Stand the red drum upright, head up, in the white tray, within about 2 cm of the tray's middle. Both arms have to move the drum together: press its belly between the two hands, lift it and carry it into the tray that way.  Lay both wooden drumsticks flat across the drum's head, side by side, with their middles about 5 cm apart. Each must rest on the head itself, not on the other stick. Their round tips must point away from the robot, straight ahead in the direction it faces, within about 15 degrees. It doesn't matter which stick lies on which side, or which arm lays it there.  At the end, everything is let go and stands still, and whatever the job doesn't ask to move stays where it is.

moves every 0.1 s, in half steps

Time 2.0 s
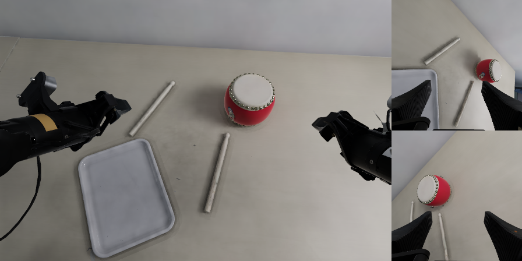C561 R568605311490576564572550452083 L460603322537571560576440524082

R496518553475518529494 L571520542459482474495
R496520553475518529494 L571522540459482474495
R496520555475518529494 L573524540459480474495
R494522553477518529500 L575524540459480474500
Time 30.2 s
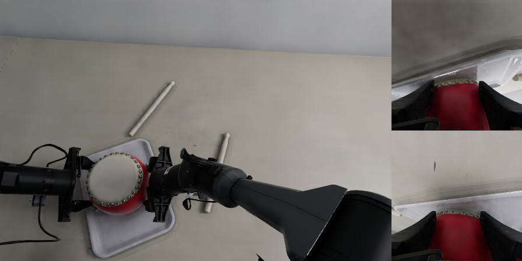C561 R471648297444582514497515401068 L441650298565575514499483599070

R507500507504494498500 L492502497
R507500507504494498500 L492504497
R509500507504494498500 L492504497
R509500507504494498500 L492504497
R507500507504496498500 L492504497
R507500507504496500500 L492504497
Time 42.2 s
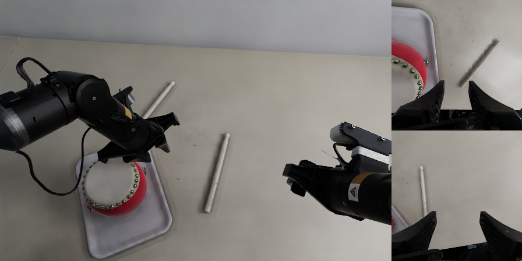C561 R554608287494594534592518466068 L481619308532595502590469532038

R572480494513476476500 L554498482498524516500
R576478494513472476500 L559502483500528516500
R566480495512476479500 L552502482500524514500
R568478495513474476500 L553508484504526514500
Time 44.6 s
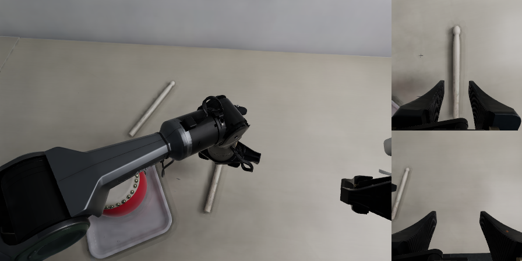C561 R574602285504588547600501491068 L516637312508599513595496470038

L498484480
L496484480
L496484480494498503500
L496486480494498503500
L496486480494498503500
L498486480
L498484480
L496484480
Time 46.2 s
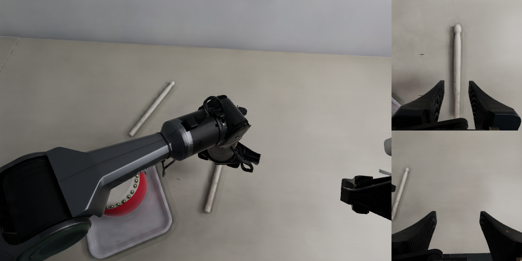C561 R575602285504588547600500491068 L515637312506599512595498470038

L500486484
L502486484
L502486486
L500486486
L500486486
L500486486
L500486486
L500486486
L500486486
L500486486
L501486488
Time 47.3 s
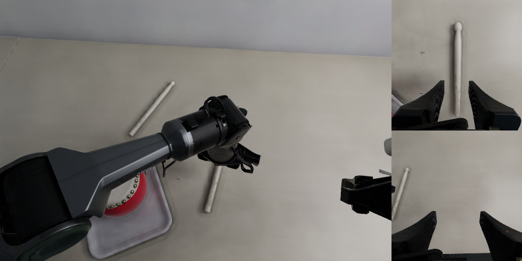C561 R575602285504588547600500491068 L515637311505599511595499469038

L503488492
L504490496
L504492496
L502494496
L502492496
L502494498
L502494496
L502494496
L502494496
L502494498
L502494498
L502496498
L502496498
L502496498
L502496498
L502496498
L502526500
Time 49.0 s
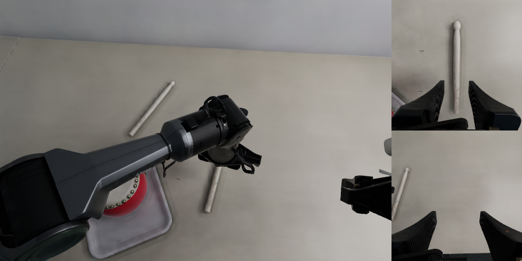C561 R575602285504588547600500491068 L515636310505599511595498470038

L504556500498498502500
L502576498496498504500
L500588498495498507500
L498578498494498505500
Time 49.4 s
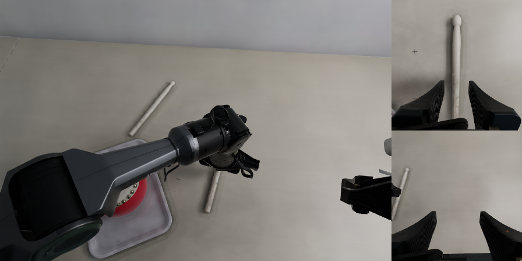C561 R575602285504588547600500491068 L516645310504599509595499470038

L498566498
L498548498
L498538498
L496530498
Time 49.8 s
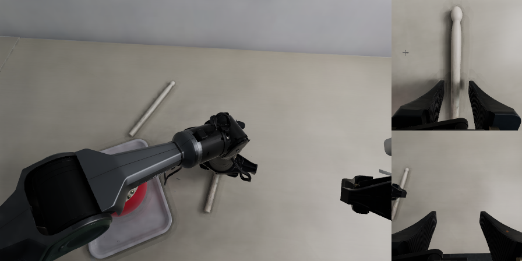C561 R575602285504588547600500491068 L516650310504600509596499471038

L496526498
L494522499498500502463
L494520499498500502463
L494520497498498502478
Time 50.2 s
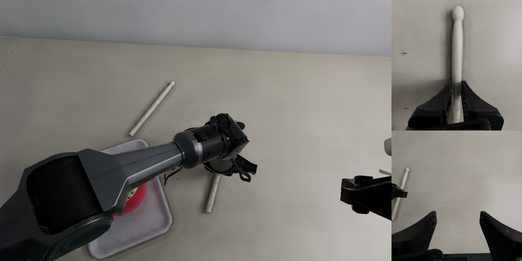C561 R575602285504588547600500491068 L516651310504600509596499471013

L494520497498498502488
L494518497498500502488
L494518499498500502488
L494510497
L494502497
L494484497
L494464497
L496436498500500500490
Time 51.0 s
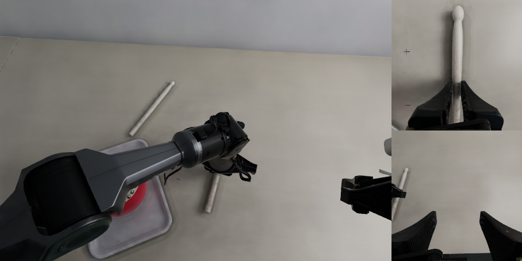C561 R575602285504588547600500491068 L516649310503600508596500471013

L498416500504500496490
L498436502
L498466502
L498490502
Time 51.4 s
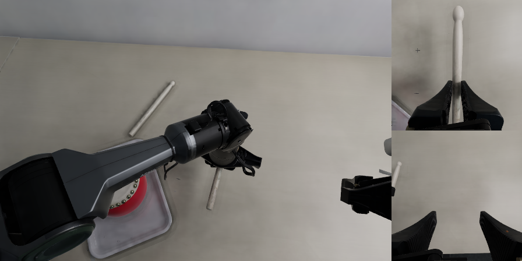C561 R575602285504588547600500491068 L516639310505599510596498471013

hold
hold
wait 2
L465480496500496502490
L430460490498494502490
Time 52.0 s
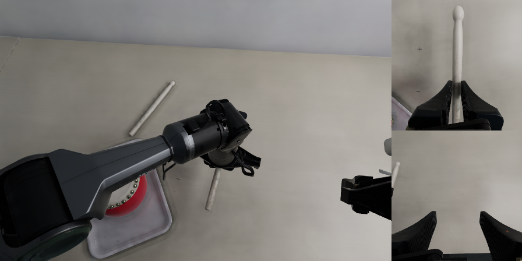C561 R575602285504588547600500491068 L514637309505599510596498471013

L402442483498492502490
L388436486500490502490
L394444488500490500490
L406454486500492500490
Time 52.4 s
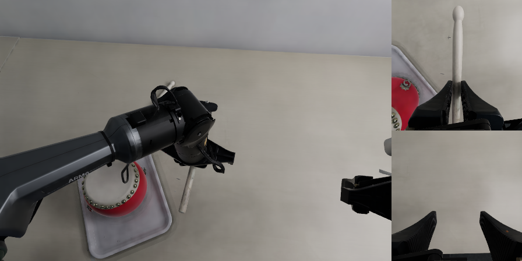C561 R575602285504588547600500491068 L498626307505599510597497477013

L416464487500492500490
L416472485500494500490
L412476486502494500490
L412480486502494500490
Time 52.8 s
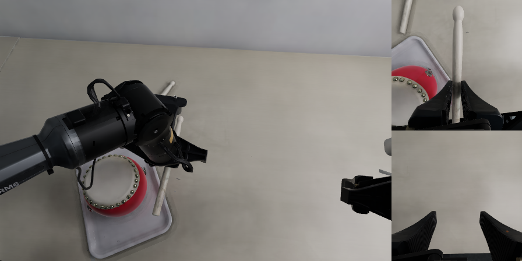C561 R575602285504588547600500491068 L485620304506599511598497480013

L412486484500492502490
L410492486498492502490
L410496486498494504490
L408502484496494504490
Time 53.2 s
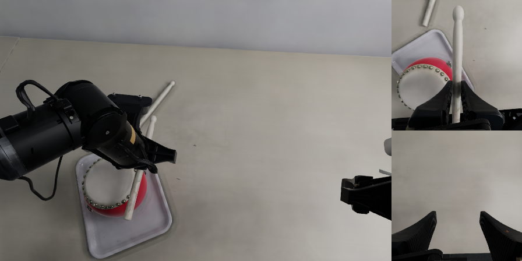C561 R575602285504588547600500491068 L471616302505599512599497485013

L407506482496494504490
L407508482496494504490
L413514481494494505490
L422520483494496505490
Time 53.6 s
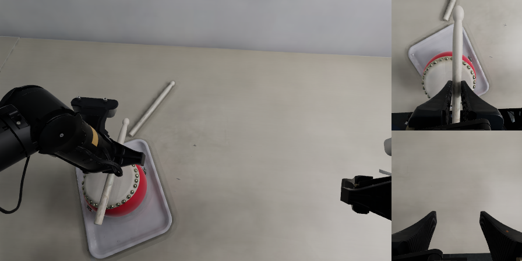C561 R575602285504588547600500491068 L456617300503599511599498488013

L434522483494496505490
L452520487496496502490
L471526491
L483530494
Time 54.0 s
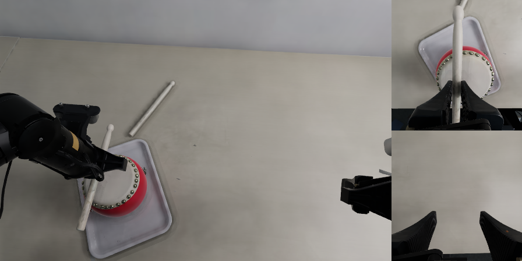C561 R575602285504588547600500491068 L449619298501600509600500490013

L490532497
L494530499
L496524498
L496524498
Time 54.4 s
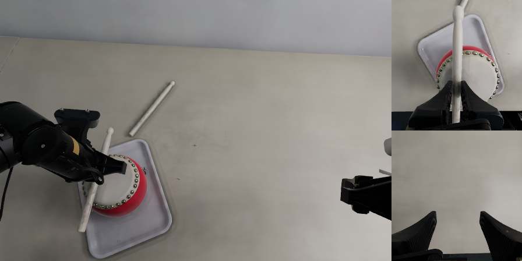C561 R575602285504588547600500491068 L448622298501600510600500490013

L498526498
L498528498
L498528498
L498524498
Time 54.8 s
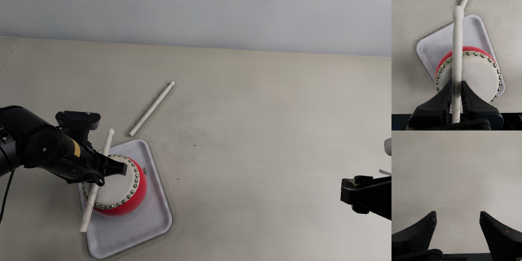C561 R575602285504588547600500491068 L448624298502599511600499490013

L498520498
L498520498
L498520498
L498520498
L498520498
L498520498
L498518496
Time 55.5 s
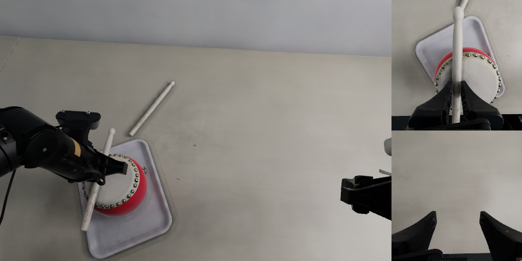C561 R575602285504588547600500491068 L448624299503599512600499490013

L495516494494500503490
L495514491492500505490
L493514489492500505490
L493514489492500505490
L493514489492500505490
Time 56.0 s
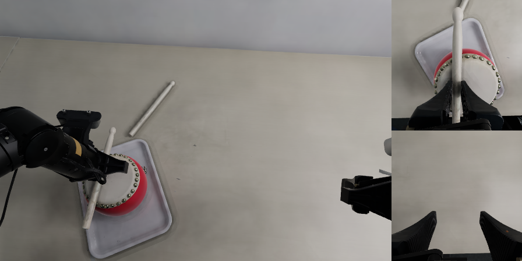C561 R575602285504588547600500491068 L449624300503599513600498490013

L492514487492500505490
L492512487492500505490
L492512487492500505490
L492512487492500505490
L492512487492500505490
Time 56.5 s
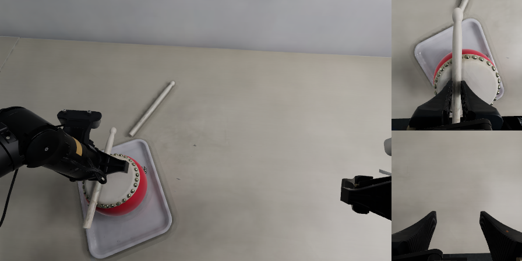C561 R575602285504588547600500491068 L449625300503599513600498490011

L492512485491500505490
L492510487492500505491
L492508487492500505500
L492512487492500505500
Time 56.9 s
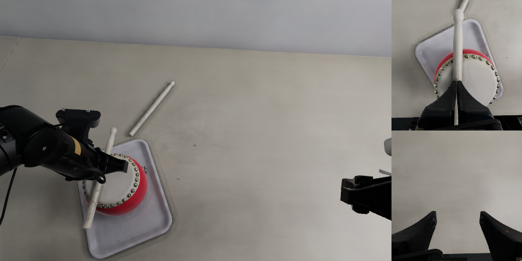C561 R575602285504588547600500491068 L449624300503599513600498491000

L493514489494500505500
L493516489494500505500
L493518489492500505500
L492518487492500505500
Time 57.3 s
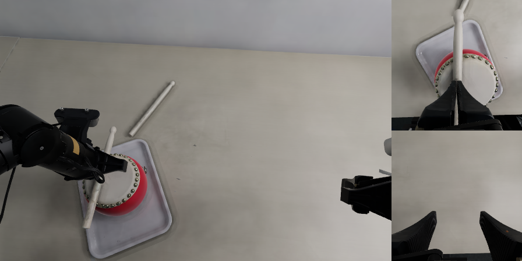C561 R575602285504588547600500491068 L449623300504599513600498491000

L493518489492500505500
L493520489492500505500
L492520487492500505500
L490524483491500505500
L486528479489500507500
L486528479489500507500
L486532479489500507500
L485534475487500508500
L485536475487500508500
L500500500500500500500
L500500500500500500500
hold
L498508496
L498500496
L498492496
L498476496
L498458496
L504432514506504497514
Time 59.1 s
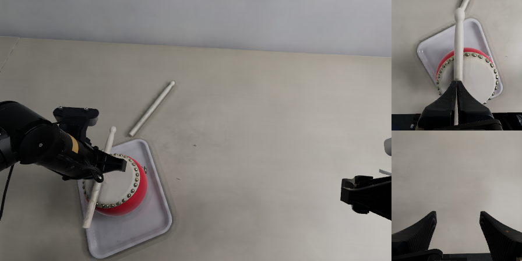C561 R575602285504588547600500491068 L448621299502599511600499491002

L511412531517508492508
L521430558517514492510
L524452576513516494505
L527476583506516499500
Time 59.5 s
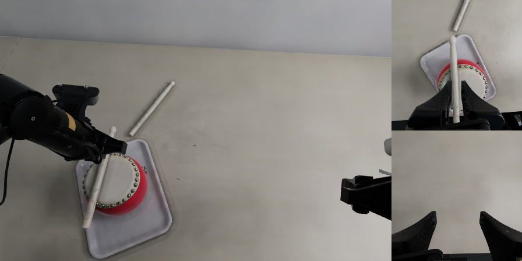C561 R575602285504588547600500491068 L451614308505599516599497484014

L521484560504512500500
L521484564506512499508
L524484572506514497508
L530484587508516497500
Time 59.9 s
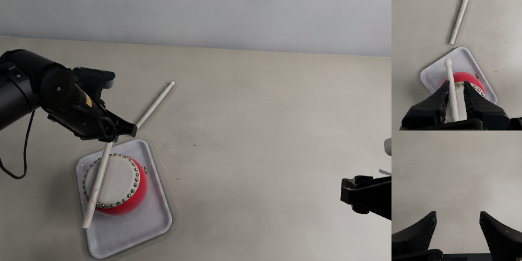C561 R575602285504588547600500491068 L454615318505599515597498477022

L523482566508512497500
L523488566506512497508
L524494572506514499508
L527498583506516499500
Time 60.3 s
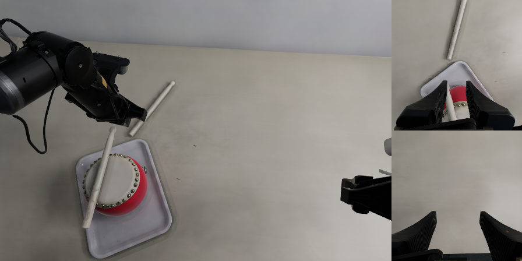C561 R575602285504588547600500491068 L458618329506599515595499470029

L521492560506512499500
L520500556504512500507
L521510560504514500507
L524520572502516500500
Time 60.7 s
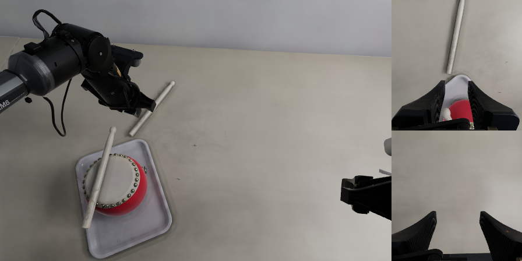C561 R575602285504588547600500491068 L461623339506599514593500463036

L516510553504512498500
L518510552504512498500
L520512556504512498500
L523514566506514499500
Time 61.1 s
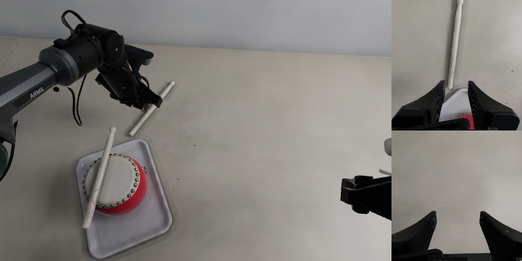C561 R575602285504588547600500491068 L464631347506599512590499457036

L518510552504512500500
L515502545506510497500
L512496537506508497500
L512492535506508497500
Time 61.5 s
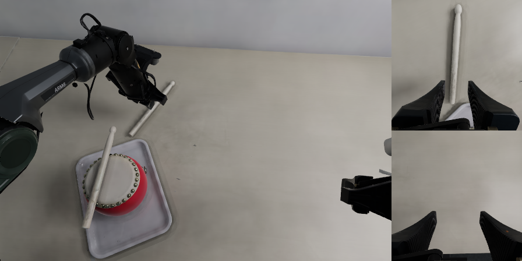C561 R575602285504588547600500491068 L466636353507599512588500452036

L511488531506506497500
L509484527506506497500
L508482521506504497500
L508480521504504498500
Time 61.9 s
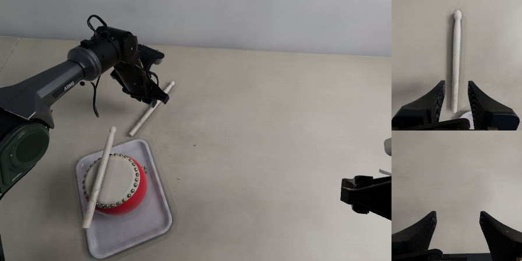C561 R575602285504588547600500491068 L467639357507599512586500450036

L508480521504504498500
L506480521504504498500
L506478515506502497500
L505474511
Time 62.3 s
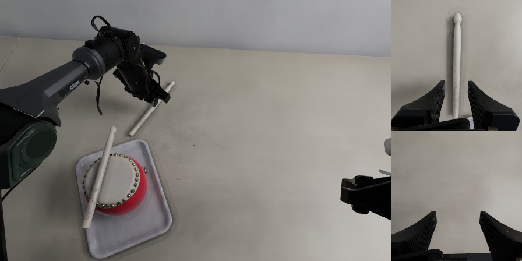C561 R575602285504588547600500491068 L468641358507599512586500448036

L505472509
L505470509
L505470509
L505470509
L505470509
L505470509
L503472508
L503478506
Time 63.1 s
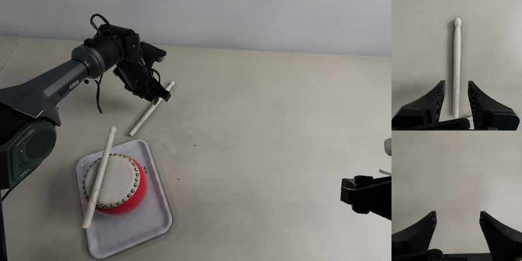C561 R575602285504588547600500491068 L468639359508599513586500448036

L500482502
L500486502
L500488500
L500488500
L500488500
L500488500
L500488500
L500488500
L500488500
L500490500
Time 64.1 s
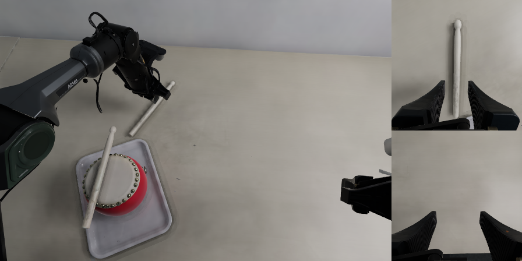C561 R575602285504588547600500491068 L468638359508599514586500448036

L500494500
hold
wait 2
L502524504
L505544506
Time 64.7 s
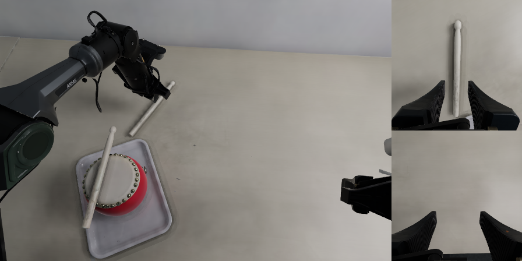C561 R575602285504588547600500491068 L468638360509599515586500448036

L505548506
L504560502
L502562498
L504558498
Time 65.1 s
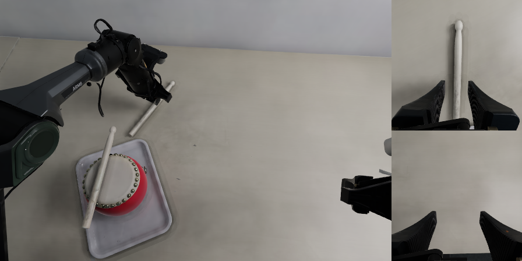C561 R575602285504588547600500491068 L469643361509598515586500448036

L502546496
L502542496
L501538494
L501540494
